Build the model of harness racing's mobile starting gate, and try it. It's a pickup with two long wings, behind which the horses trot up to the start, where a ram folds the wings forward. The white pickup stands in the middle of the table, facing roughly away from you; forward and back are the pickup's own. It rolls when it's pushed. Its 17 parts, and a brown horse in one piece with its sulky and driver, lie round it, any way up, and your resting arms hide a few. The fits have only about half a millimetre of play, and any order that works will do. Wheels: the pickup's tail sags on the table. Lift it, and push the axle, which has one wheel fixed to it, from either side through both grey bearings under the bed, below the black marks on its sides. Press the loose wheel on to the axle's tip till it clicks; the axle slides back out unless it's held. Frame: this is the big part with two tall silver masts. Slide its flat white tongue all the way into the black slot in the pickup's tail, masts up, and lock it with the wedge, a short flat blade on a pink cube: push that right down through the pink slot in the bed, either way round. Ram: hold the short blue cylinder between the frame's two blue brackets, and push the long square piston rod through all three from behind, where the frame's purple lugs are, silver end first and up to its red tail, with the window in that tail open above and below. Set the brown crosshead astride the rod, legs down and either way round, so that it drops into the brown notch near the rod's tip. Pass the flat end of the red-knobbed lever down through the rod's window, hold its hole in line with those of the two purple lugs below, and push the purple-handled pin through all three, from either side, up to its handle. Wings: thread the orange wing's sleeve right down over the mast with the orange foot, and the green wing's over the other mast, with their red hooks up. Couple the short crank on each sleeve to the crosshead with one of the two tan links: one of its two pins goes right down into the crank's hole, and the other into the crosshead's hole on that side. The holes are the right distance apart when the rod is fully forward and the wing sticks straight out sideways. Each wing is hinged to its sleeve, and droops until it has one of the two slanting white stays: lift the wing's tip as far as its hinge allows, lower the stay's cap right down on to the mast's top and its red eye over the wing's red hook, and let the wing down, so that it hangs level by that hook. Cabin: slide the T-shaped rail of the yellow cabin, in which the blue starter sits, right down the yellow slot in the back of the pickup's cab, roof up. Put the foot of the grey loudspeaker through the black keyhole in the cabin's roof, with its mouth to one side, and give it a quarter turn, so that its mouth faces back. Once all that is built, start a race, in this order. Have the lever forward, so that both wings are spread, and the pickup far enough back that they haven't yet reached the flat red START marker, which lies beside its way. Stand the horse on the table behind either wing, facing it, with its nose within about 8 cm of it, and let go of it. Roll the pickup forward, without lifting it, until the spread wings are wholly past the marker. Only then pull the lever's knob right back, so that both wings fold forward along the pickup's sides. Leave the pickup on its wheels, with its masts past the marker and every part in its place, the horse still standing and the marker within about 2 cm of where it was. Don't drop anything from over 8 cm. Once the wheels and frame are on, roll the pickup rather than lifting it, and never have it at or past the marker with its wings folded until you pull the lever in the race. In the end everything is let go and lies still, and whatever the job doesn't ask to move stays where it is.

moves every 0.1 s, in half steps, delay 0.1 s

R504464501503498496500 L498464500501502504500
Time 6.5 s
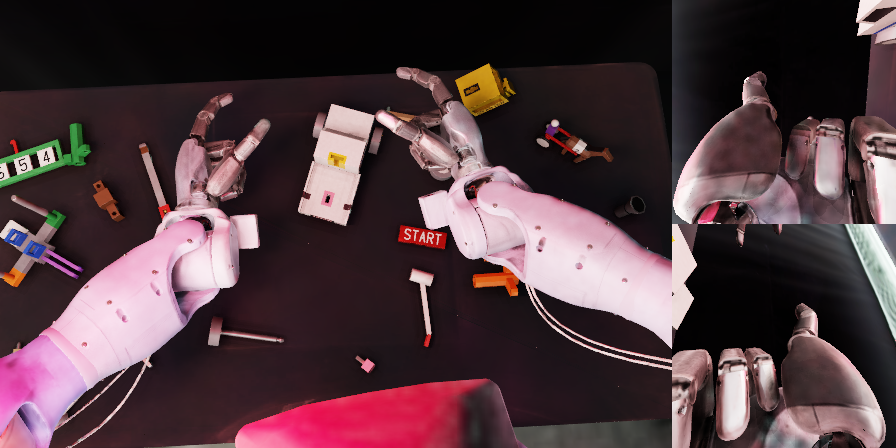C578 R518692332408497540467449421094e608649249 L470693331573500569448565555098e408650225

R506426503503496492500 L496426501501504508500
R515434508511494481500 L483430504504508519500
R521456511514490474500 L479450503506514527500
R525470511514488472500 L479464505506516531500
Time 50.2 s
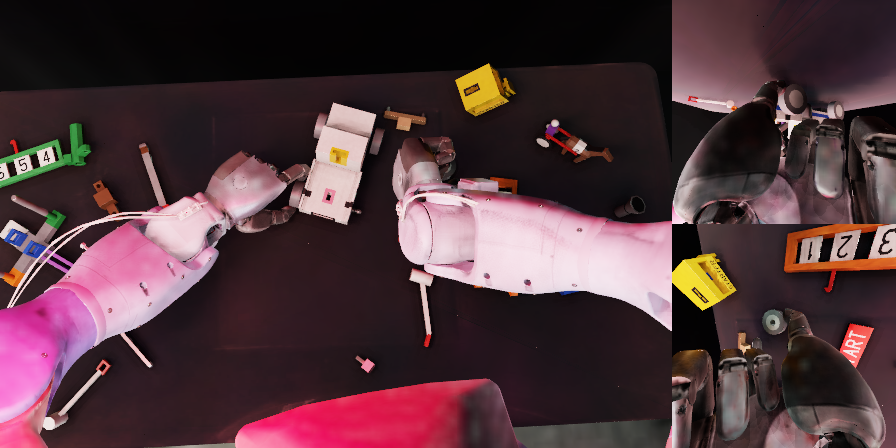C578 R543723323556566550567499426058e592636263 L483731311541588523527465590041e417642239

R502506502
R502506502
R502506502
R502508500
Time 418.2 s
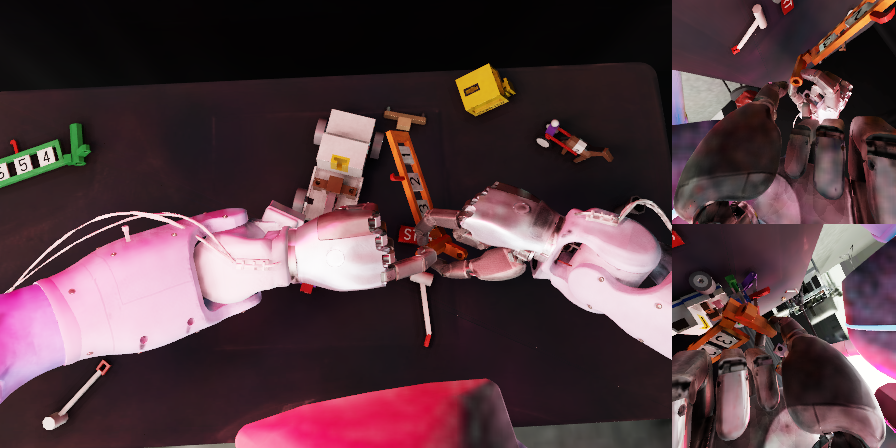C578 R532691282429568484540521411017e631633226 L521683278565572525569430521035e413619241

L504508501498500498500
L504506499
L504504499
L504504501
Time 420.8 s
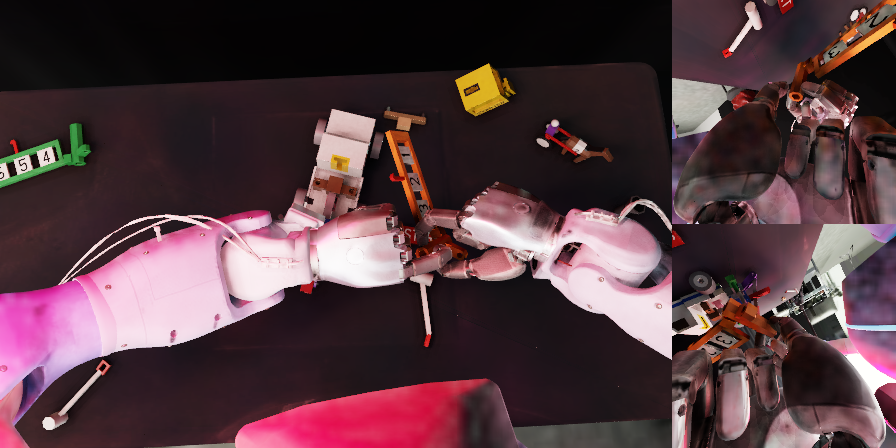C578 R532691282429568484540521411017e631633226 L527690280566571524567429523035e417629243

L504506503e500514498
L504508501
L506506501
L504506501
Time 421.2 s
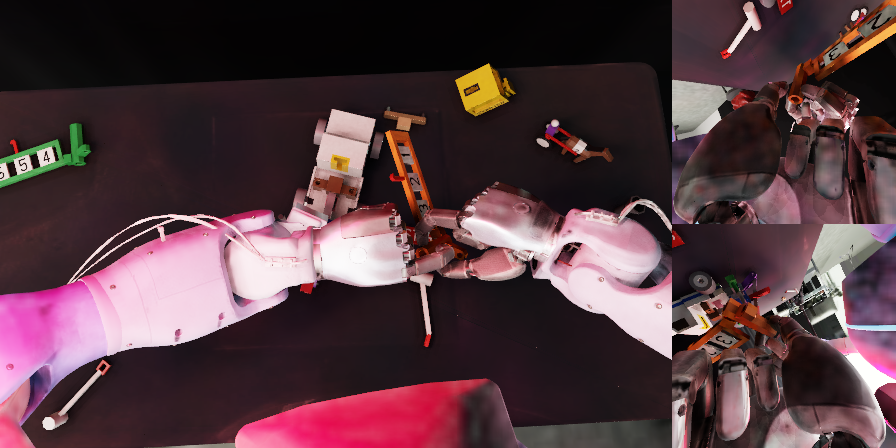C578 R532691282429568484540521411017e631633226 L528691280566571524567429523035e418631243

L504504501500500500494
L504504503500500500494
L504504503
L502502500500500500472
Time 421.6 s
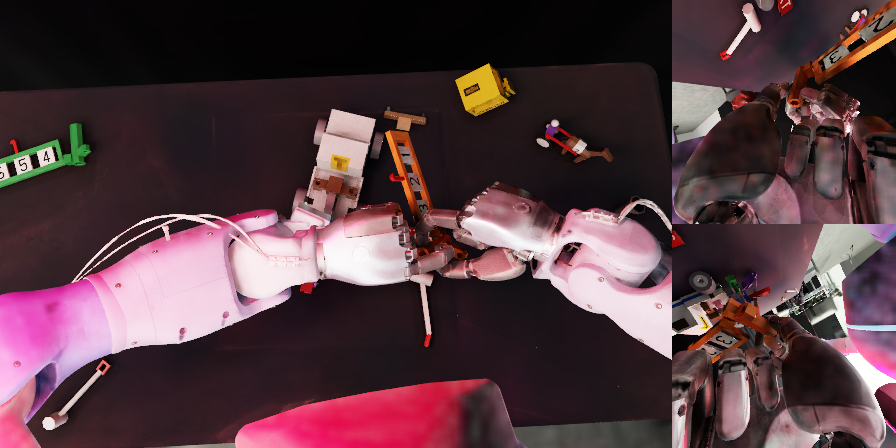C578 R532691282429568484540521411017e631633226 L529692281566571525567429523029e419631243

L500500500500500500472
L500500500500500500483
L500500500500500500483
L500500500500500500483
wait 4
R500500500500500500517
R500500500500500500517
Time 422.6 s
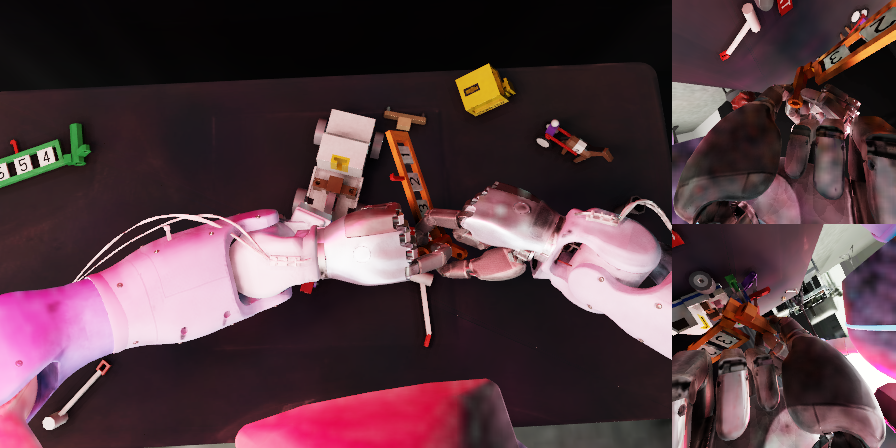C578 R532691282429568484540521411017e631633226 L529692281566571525567429523019e419631244

R500500500500500500514
hold
hold
hold
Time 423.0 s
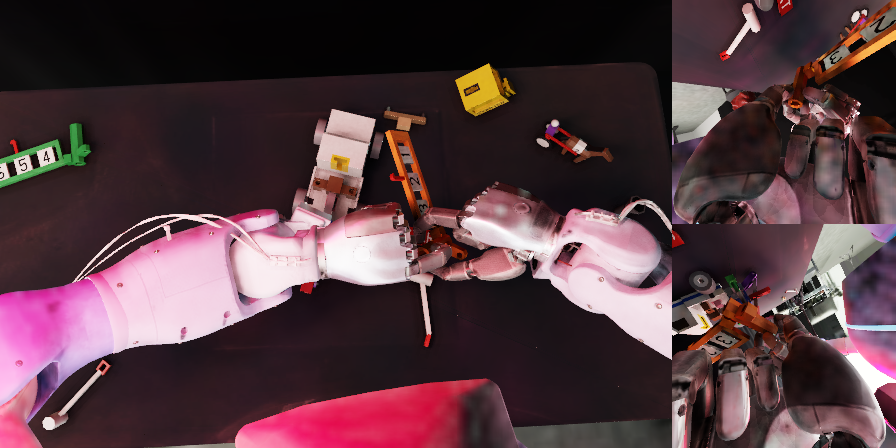C578 R532691282429568484540521411029e631632226 L529692281566571525567429523019e419631244

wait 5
R510492501
R520486503
R524482505
R522482505
R520496503500498502500
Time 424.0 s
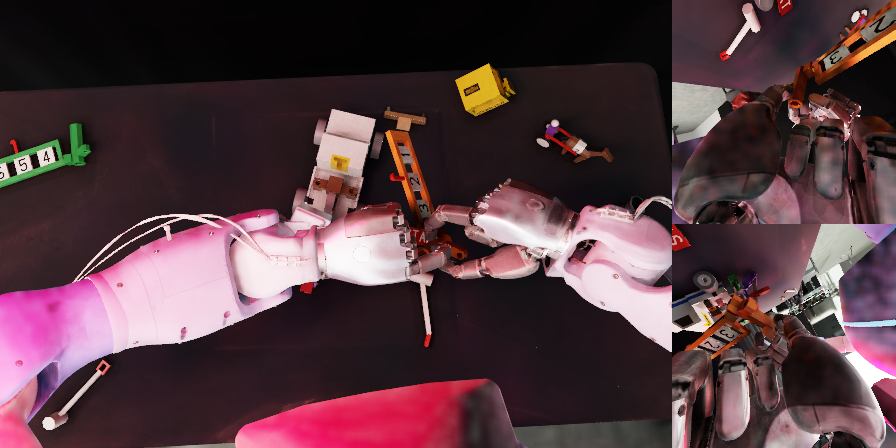C578 R536689283429568484540521411029e632631224 L529692281566571525567429523019e419631244

R520510501
R516508500500500502500 L490494503496494501490
R512502502501500504500 L481486506494490503490
R510500503 L477484509491488505490
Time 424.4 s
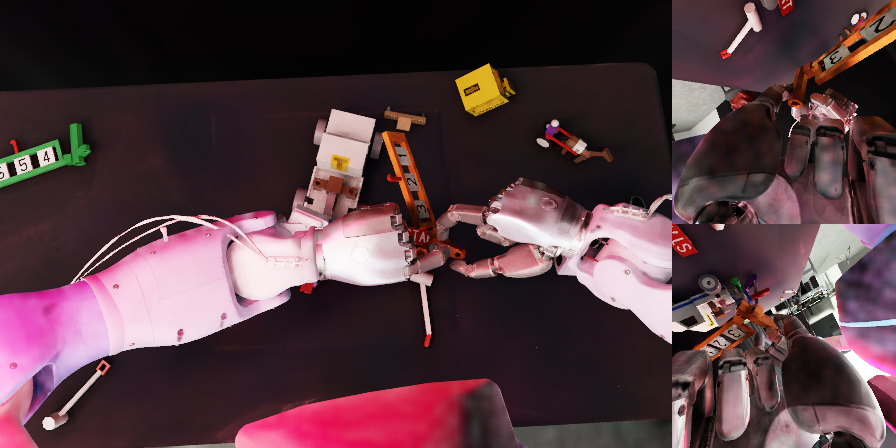C578 R539689283428567483541522411029e632630222 L528691281565572525567430526019e418630243

R510500501 L477484507491488505490
R510498501500498502500 L479486505493490505490
R510498501 L479486507491488505490
R510496503 L477484507491488505490
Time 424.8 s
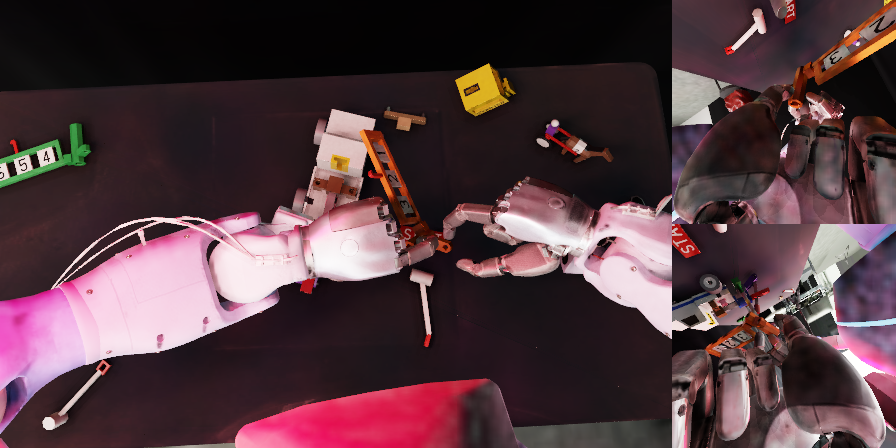C578 R541689283427566483541523412029e633630222 L524688282560576525567435536019e413627240

R510496503 L475484509491488505490
R510496503 L477484509491488505490
R510496503 L479486507493488505490
R510494503 L479486507491488505490
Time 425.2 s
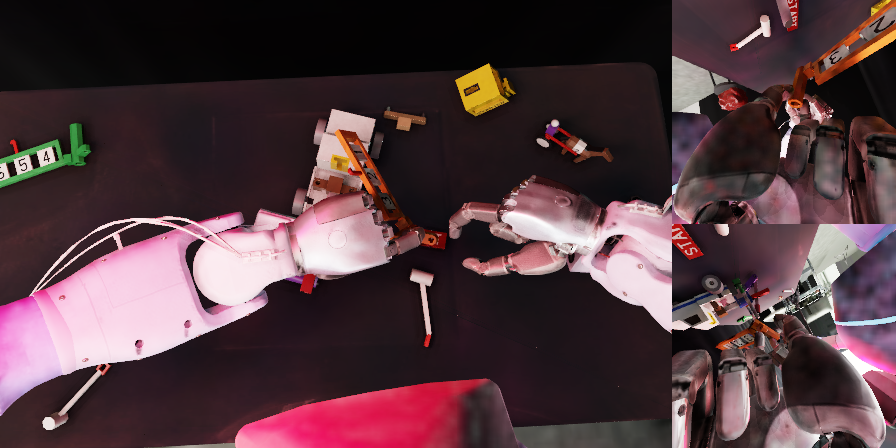C578 R543689284427566483542522412029e633630221 L519685283555579525566440546019e410623237

R510494501 L477484507491488505490
R510496501 L477482507491488505490
R510496503 L477484507491488505490
R510494503500500502500 L481486508494490503490
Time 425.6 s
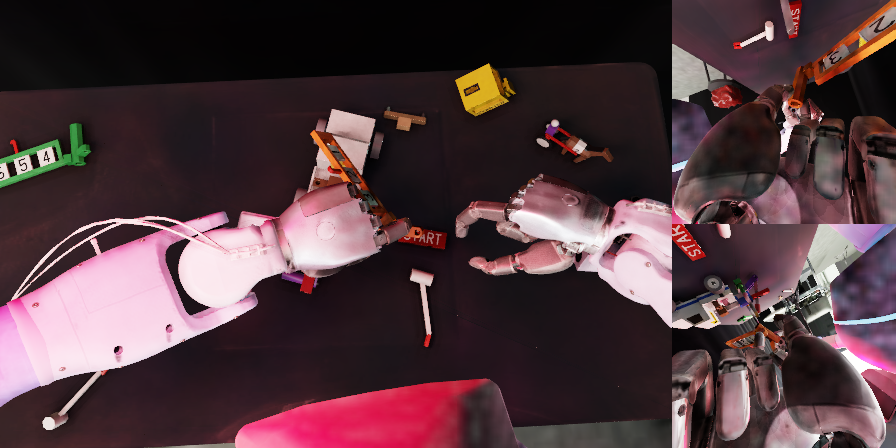C578 R545688284427566483542522412029e633629220 L514681284550583524563446555019e407620235

R510494503 L479484507494490503490
R510496503 L477484507491488505490
R510494503 L477484507491488505490
R510494503 L477484507491488505490
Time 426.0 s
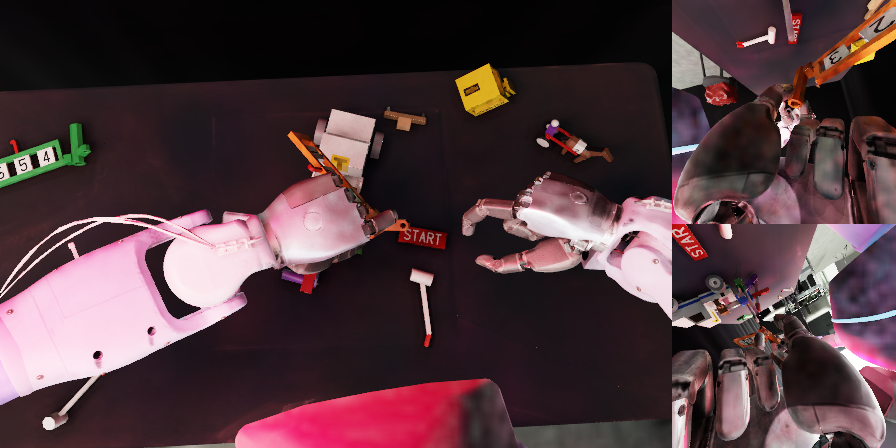C578 R547687284427566482541523412029e634629219 L510678286546586523560451563019e404618232

R508496503 L479484507491488505490
R512494504 L481484508491488505490
R516492504 L479484507491488505490
R516494504 L479486507493490505490
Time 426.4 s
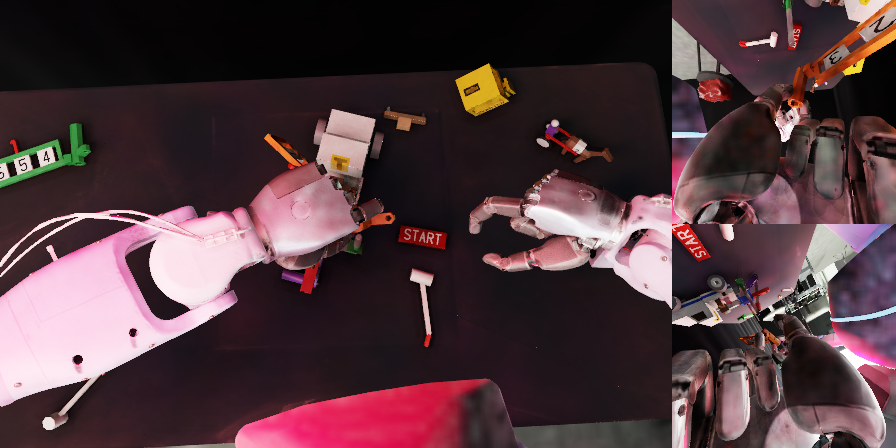C578 R549686285427566482541523412029e634628218 L506675287540589521556458572019e402615229

R516494504500500498500 L479488507493490505490
R518492504500502498500 L477488507491488505490
R500496502501502496500 L475490507489486505490
R482500498499502496500 L475492507489486505490
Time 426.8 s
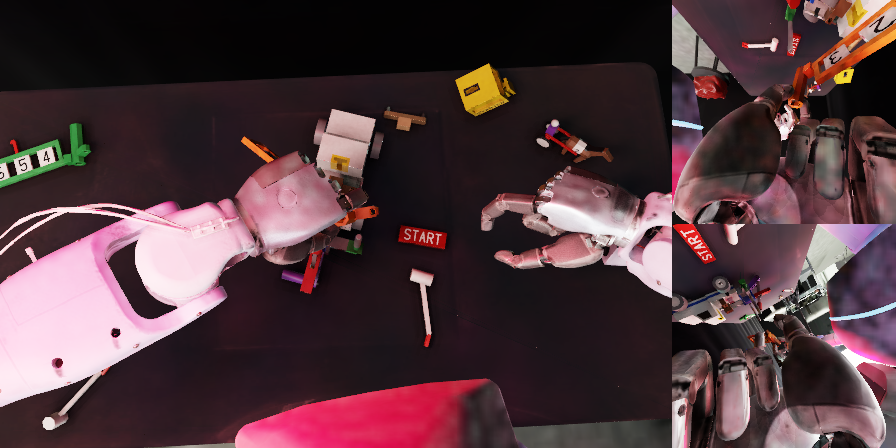C578 R552685285427567483541522412029e635627217 L501672288535592518551465578019e400613227

R476500497 L475498509491486505490
R476502497500502498500 L475502509491486505490
R486500500 L475504507489486507490
L475506507489488507490
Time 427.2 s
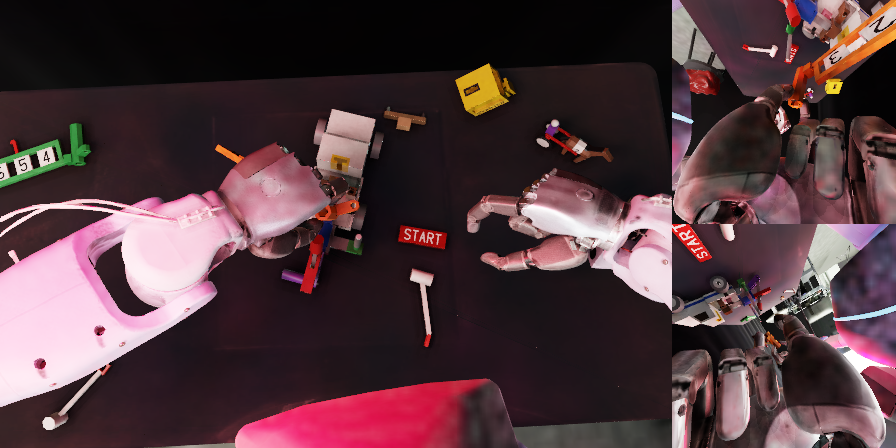C578 R548685285429568483540521411029e634627218 L496672290530594514544473586019e399612225

L475508509491488505490
L475510509491486505490
L475510507491486505490
L477510505491488505490
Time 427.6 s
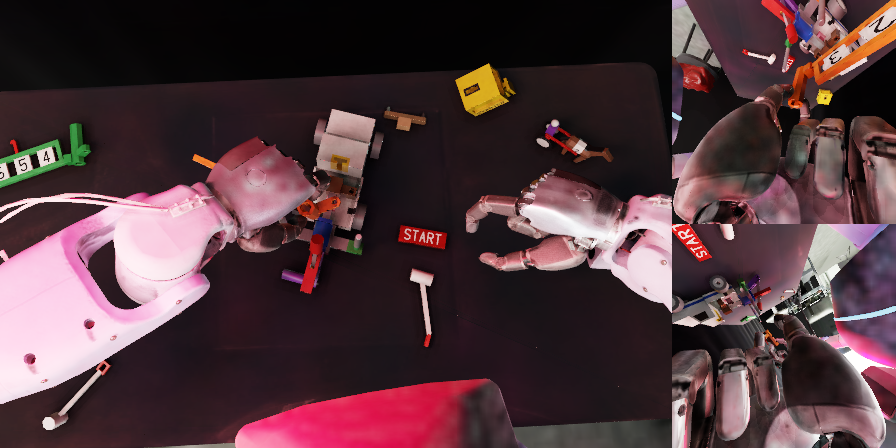C578 R548685285429568484540521411029e634628218 L491674291525596510536481591019e399612224

L485506504494492503490
L487506504496494503490
L483508504494492503490
L485508504494492503490
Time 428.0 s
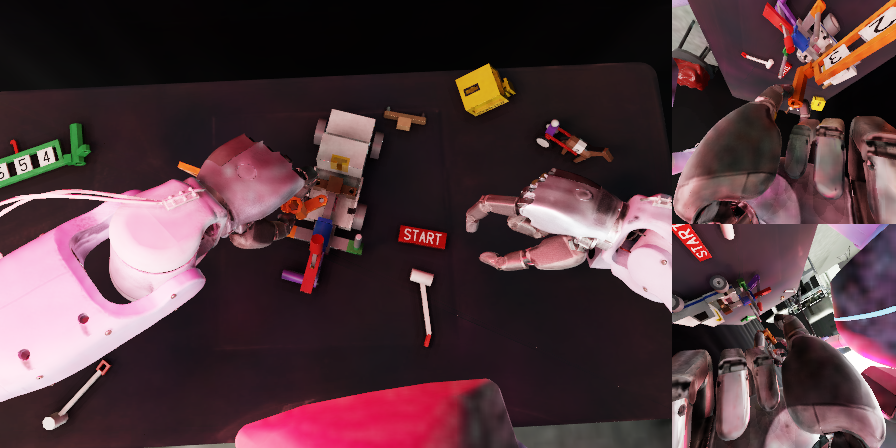C578 R548685285429568484540521411029e634628218 L487676292522597507531486594019e399611224

L487508504496492503490
L487508504496494503490
L488508502496494503490
L492506501496496501490
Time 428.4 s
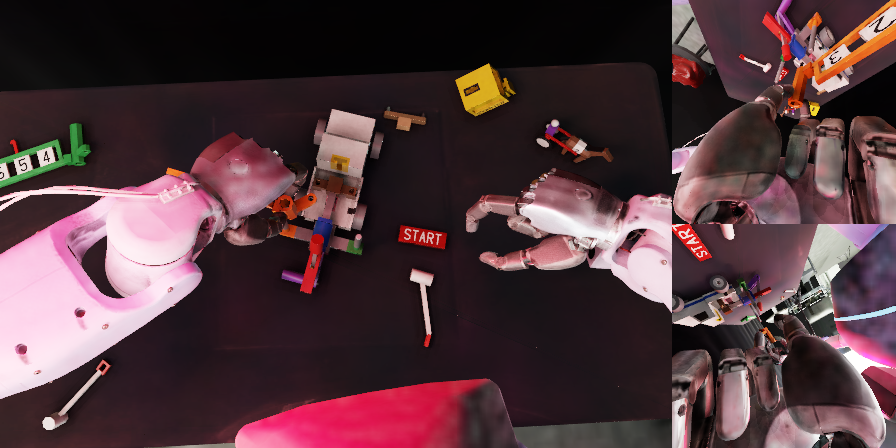C578 R548685285429568484540521411029e634628218 L484677293519598505526490596019e399611224

L494506501496496501490
L494508501
L494510501498498502490
L496508501
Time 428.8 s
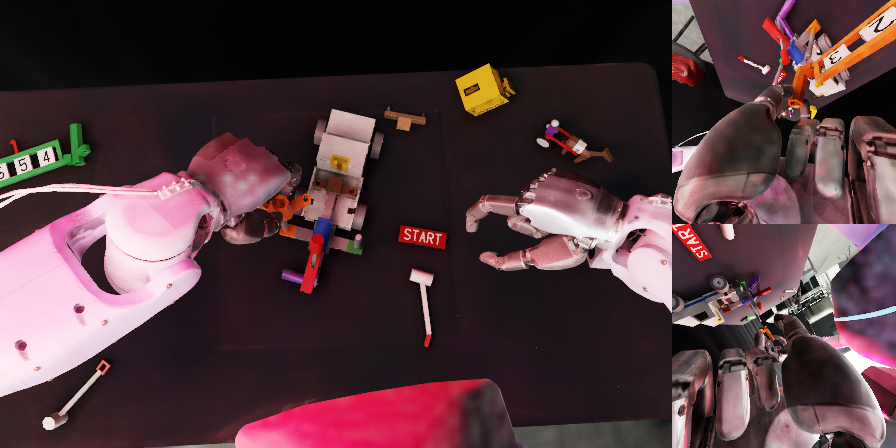C578 R548685285429568484540521411029e634628218 L483679293518598503524493597019e399612224

L496506501498498500490
L496506501498496500490
L496506499
L498506500
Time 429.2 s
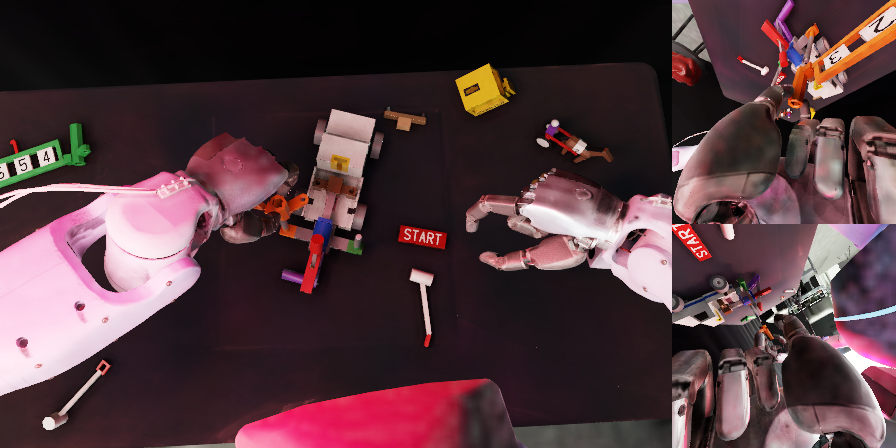C578 R548685285429568484540521411029e634628218 L482680294518598502522494597019e399612224

L498506502
L498506502498500502490
L498506500
L498508500
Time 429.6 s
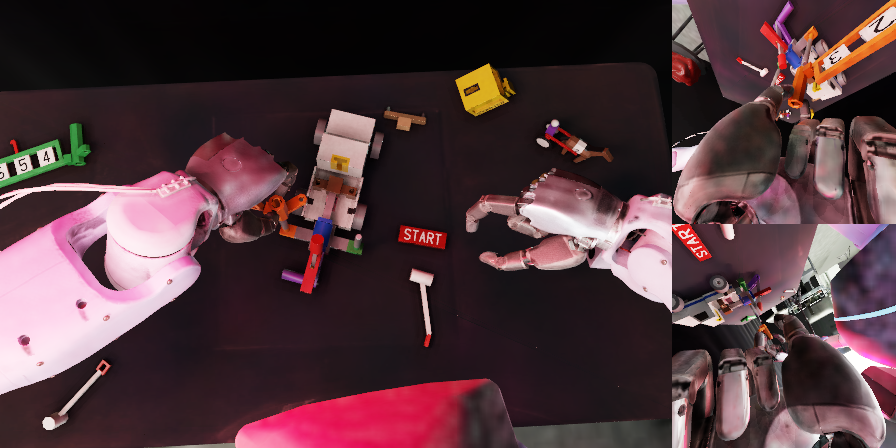C578 R548685285429568484540521411029e634628218 L482681294517599501521495598018e399612224

L498508500500498500490
L500506500
L498506500
L498504500
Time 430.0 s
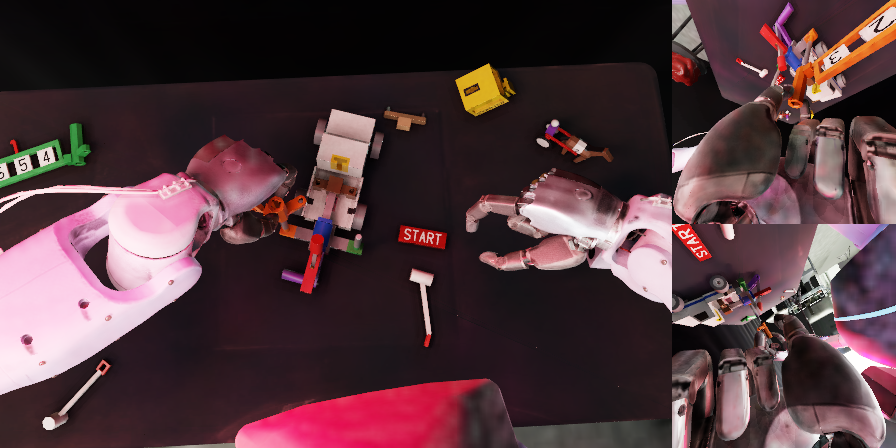C578 R548685285429568484540521411029e634628218 L481682294517599501521495598018e399613224

hold
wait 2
L500504500500506502490
L500506502500512502490
L500506500500514500490
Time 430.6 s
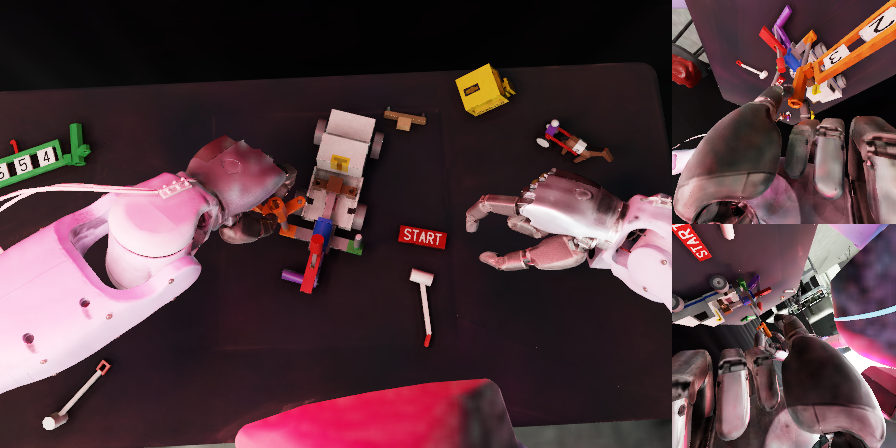C578 R548685285429568484540521411029e634628218 L481683294516599501524495597018e399613225

L500506500500514500490
L500506500500508500490
L500506500
L500504498
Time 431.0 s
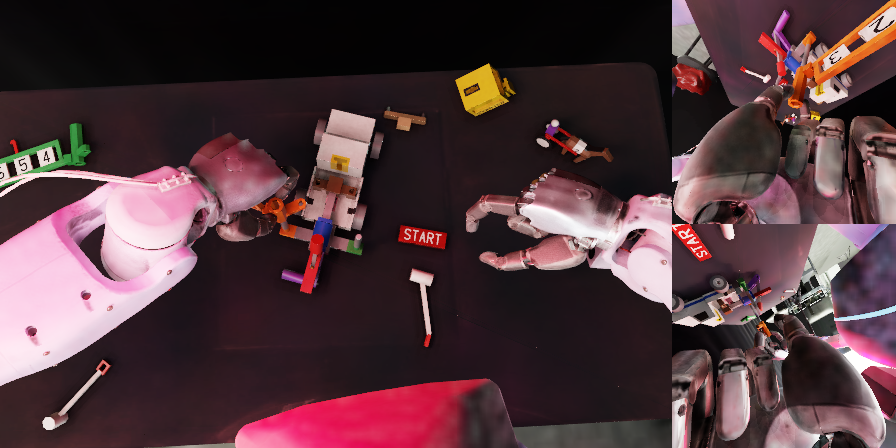C578 R548685285429568484540521411029e634628218 L481685294516599500531495595018e400613225

L502504498
L500504500
L500504500
L500504500
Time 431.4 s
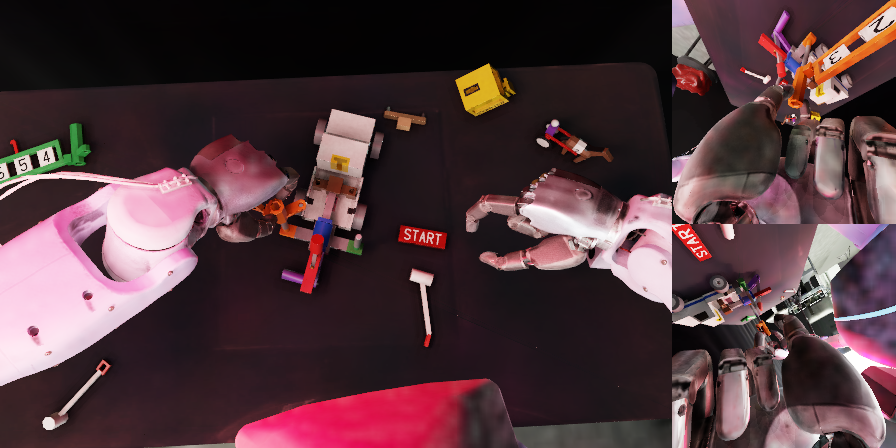C578 R548685285429568484540521411029e634628218 L481685294516599500531495595018e400613226

L500504500
L500506500
L502506500
L502508500
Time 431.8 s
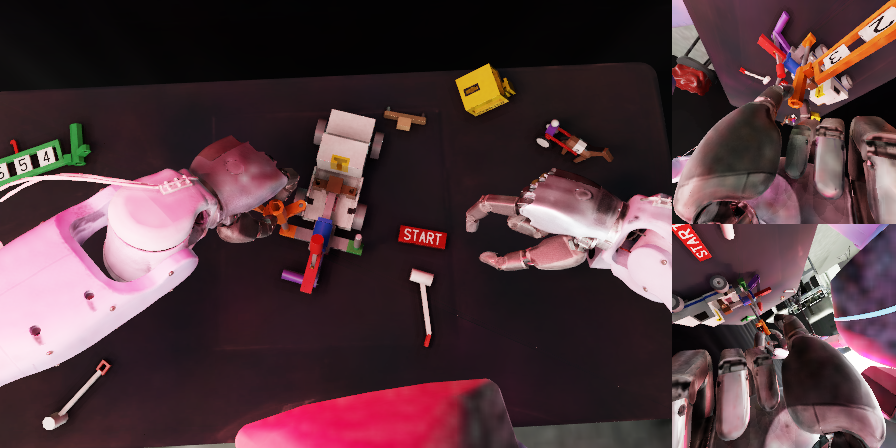C578 R548685285429568484540521411029e634628218 L481686294517599500531495595018e400613226

L500508500
L500506500
L500504500
L500506500
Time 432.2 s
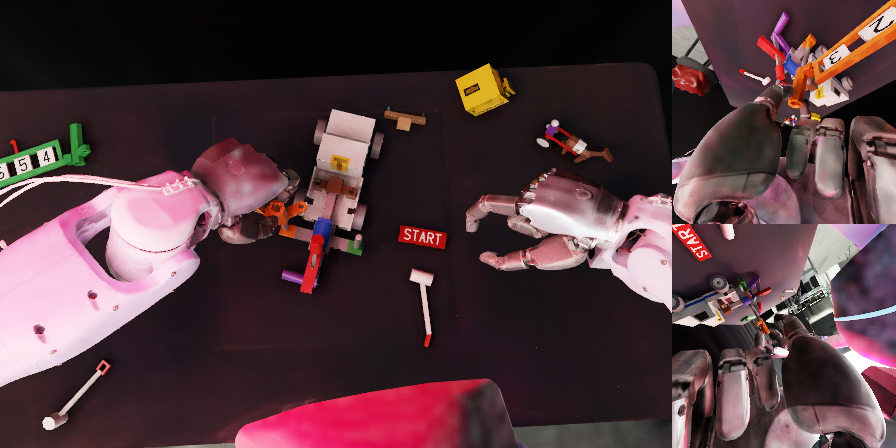C578 R548685285429568484540521411029e634628218 L481688294517599500531495595018e400614226

L500508500
L500508500
L500506500
L500506500
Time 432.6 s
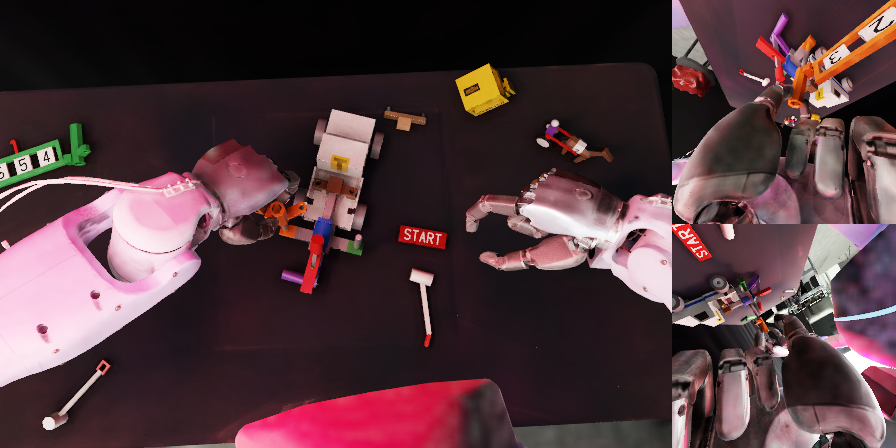C578 R548685285429568484540521411029e634628218 L481689294517599500531495595018e400614226

L500506500
L500506500
L500506502
L500508502
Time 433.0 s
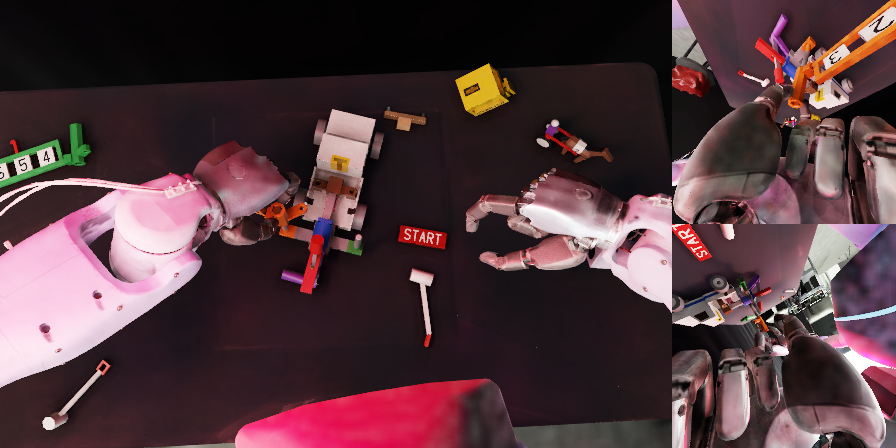C578 R548685285429568484540521411029e634628218 L481690294517599500531495595018e400615227

L502508500
L502506500
L500504500
L500506500
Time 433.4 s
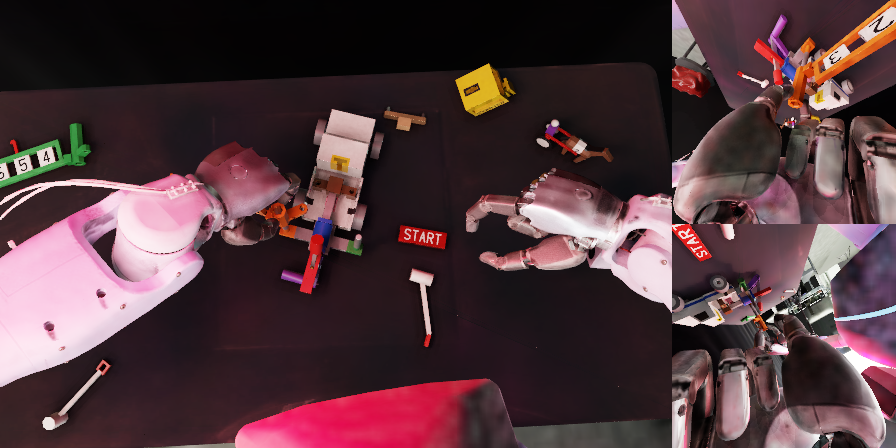C578 R548685285429568484540521411029e634628218 L481692294516599500531495595018e401615227

L500506500
L500506500
L500508500
L500508500
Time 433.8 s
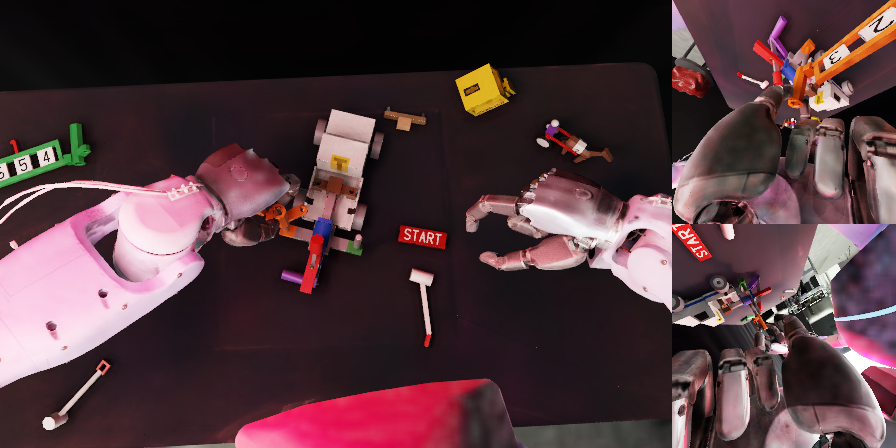C578 R548685285429568484540521411029e634628218 L481693294517599500531495595018e401616227

L500506500
L500506500
L500506500
L500506500
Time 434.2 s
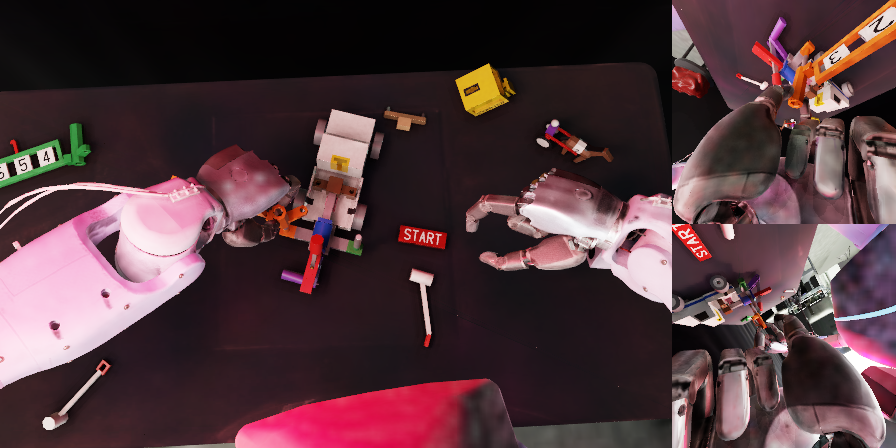C578 R548685285429568484540521411029e634628218 L481694294517599500531495595018e401616228

L500508500
L500508500
L500506500
L500506500
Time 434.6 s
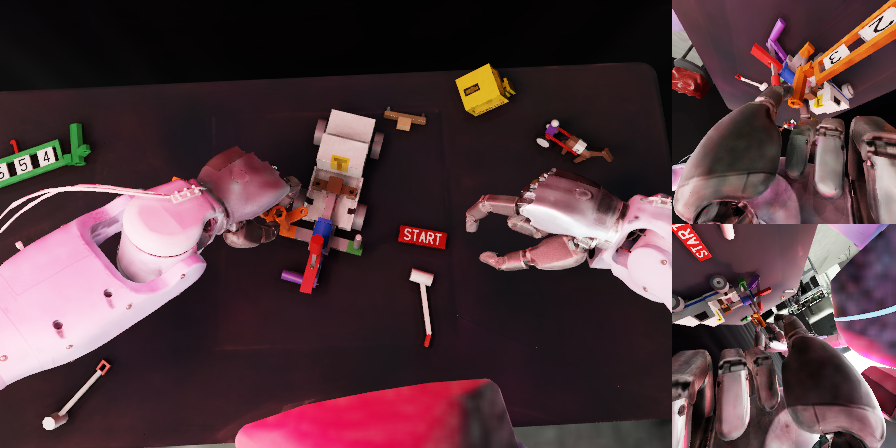C578 R548685285429568484540521411029e634628218 L481696294517599500531495595018e401617228

L500506500
L502506500
L502508500
L500508500
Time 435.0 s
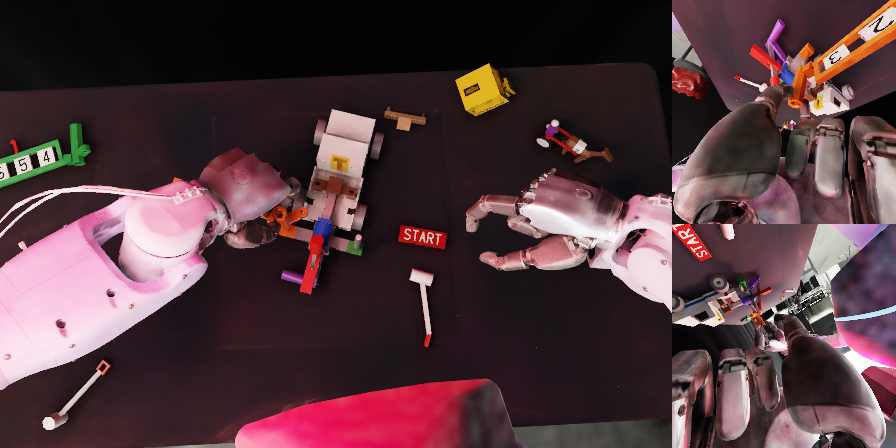C578 R548685285429568484540521411029e634628218 L481697294517599500531495595018e402617228

L500504500
L500504502
L500506502
L500508500
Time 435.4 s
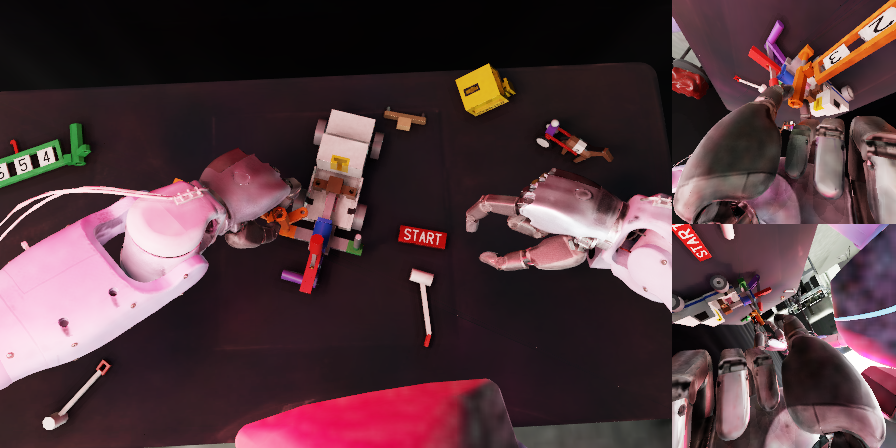C578 R548685285429568484540521411029e634628218 L481698294516599500531495595018e402618229

L502508500
L502508500
L500504500
L500504500
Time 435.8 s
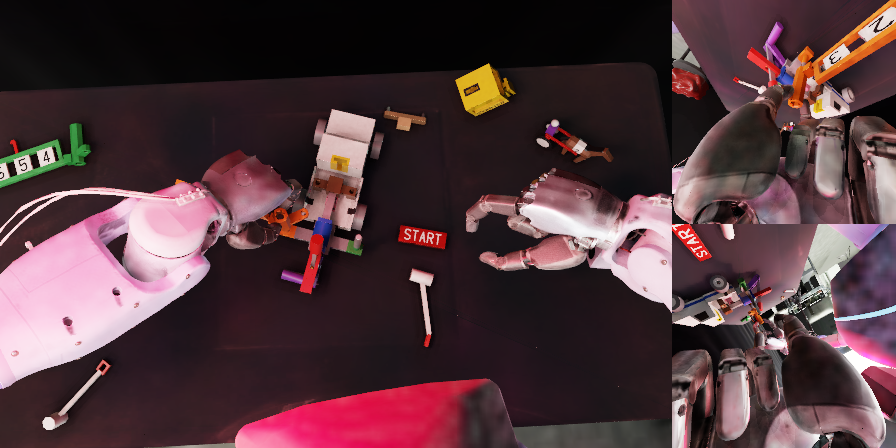C578 R548685285429568484540521411029e634628218 L481700294516599500531495595018e402618229

L500506500
L500508500
L500508500
L500506500
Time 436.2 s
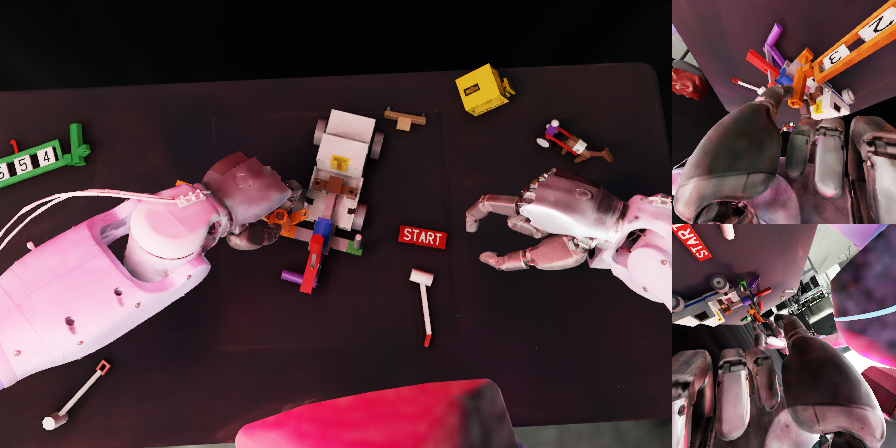C578 R548685285429568484540521411029e634628218 L481701294517599500531495595018e402619230

L500504500
L500506500
L500508500
L500508500
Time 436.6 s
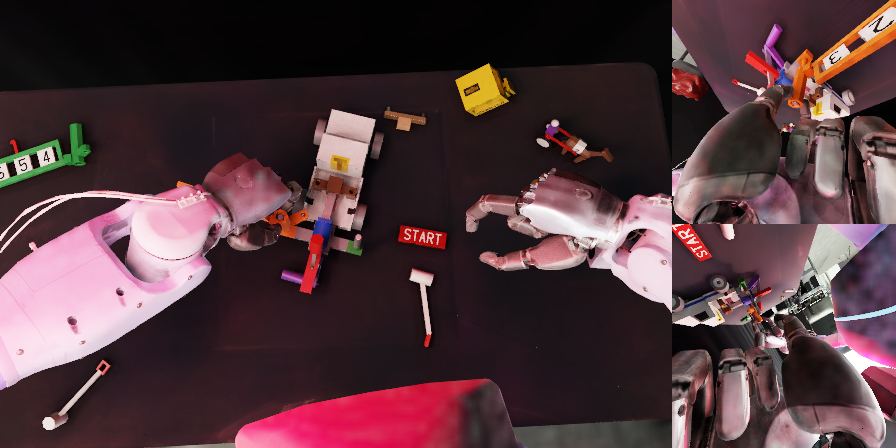C578 R548685285429568484540521411030e634628218 L481702294517599500531495595018e403619230

L500506500
L500506500
L500506500
L500506500
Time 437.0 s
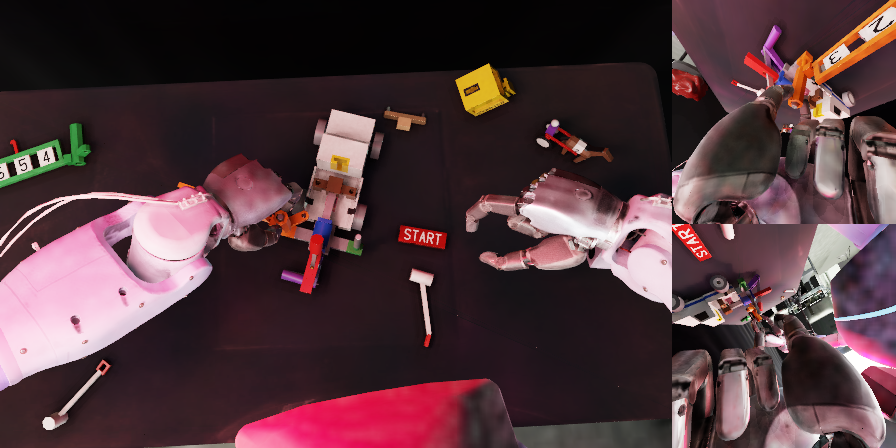C578 R548685285429568484540521411030e634628218 L481704294517599500531495595018e403620230

L500506500
L500508500
L500508502
L500508502
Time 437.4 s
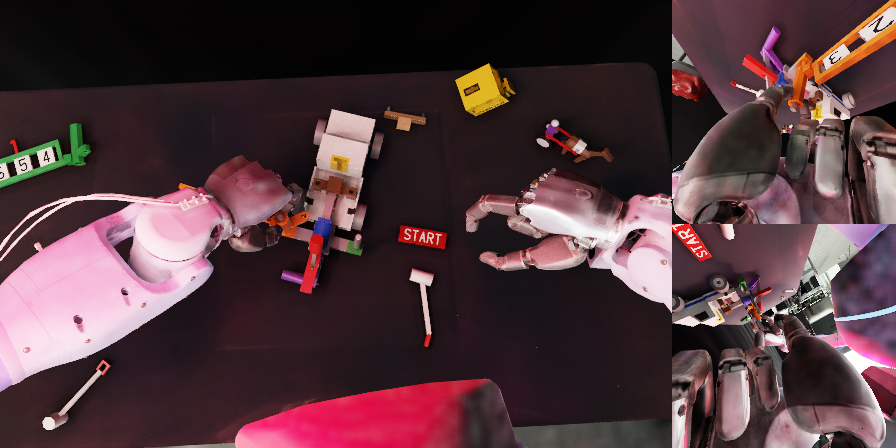C578 R548685285429568484540521411030e634628218 L481705294517599500531495595018e403620231

L502506500
L502504500
L500506500
L500508500
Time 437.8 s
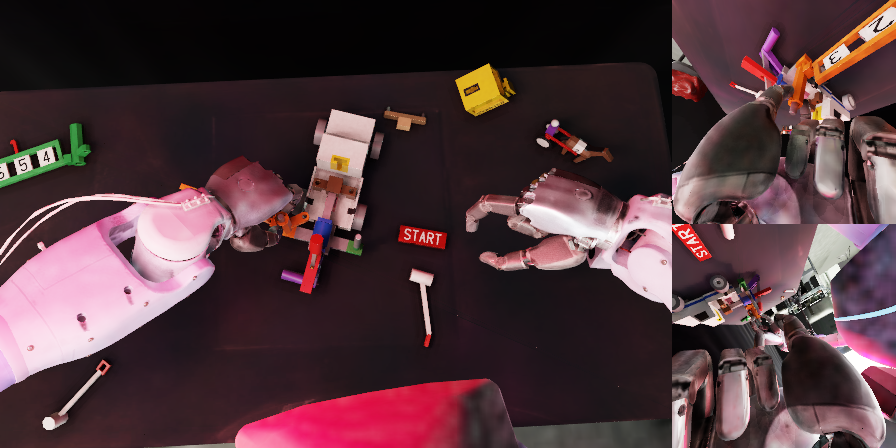C578 R548685285429568484540521411030e634628218 L481706294516599500531495595018e404621231

L500506500
L500506500
L500506500
L500506500
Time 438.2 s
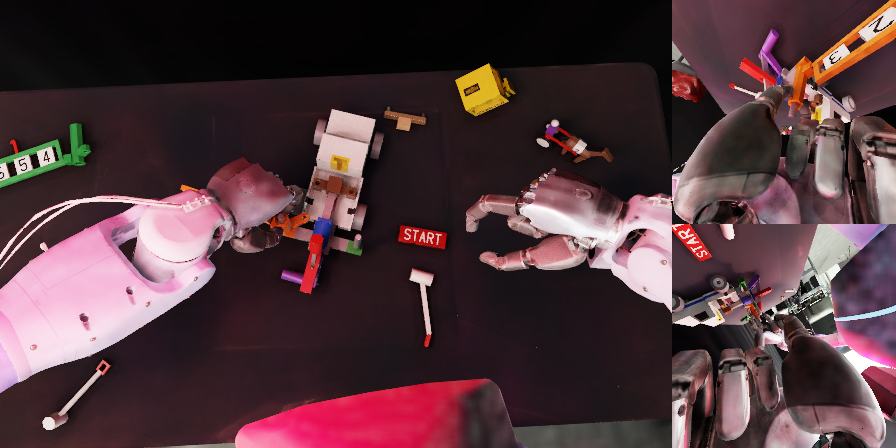C578 R548685285429568484540521411030e634628218 L481708294517599500531495595018e404622231

L500506500
L500508500
L500508500
L500506500
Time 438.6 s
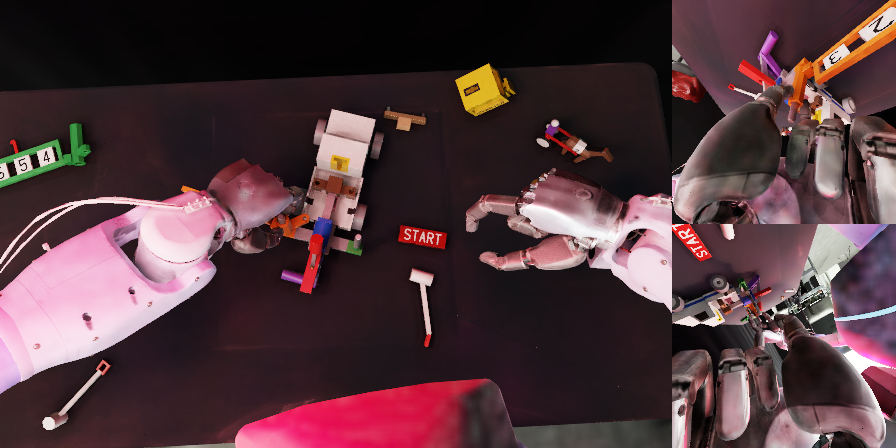C578 R548685285429568484540521411030e634628218 L481709294517599500531495595018e404622232

L500504500
L500504500
L500504500
L500504500
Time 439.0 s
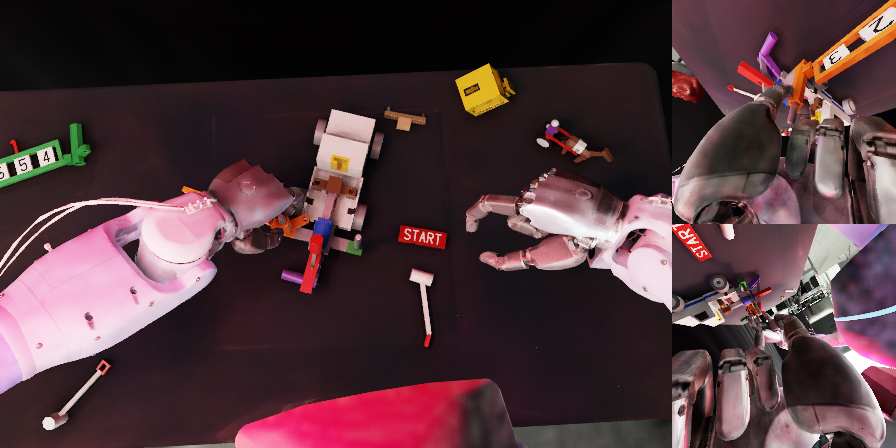C578 R548685285429568484540521411030e634628218 L481710294517599500531495595018e404623232

L500504500
L500504500
L500504500
L500500500
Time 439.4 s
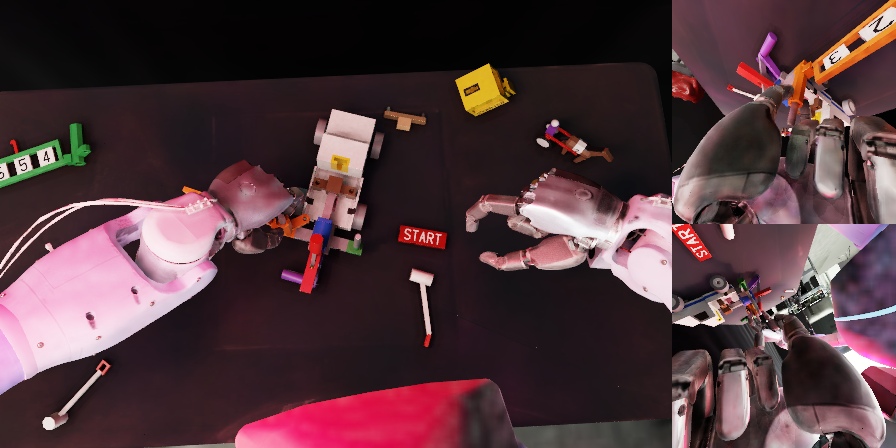C578 R548685285429568484540521411030e634628218 L481710295517599500531495595018e404623232

hold
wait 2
L500502500500500500514
L500502500500500500514
L500500500500500500513
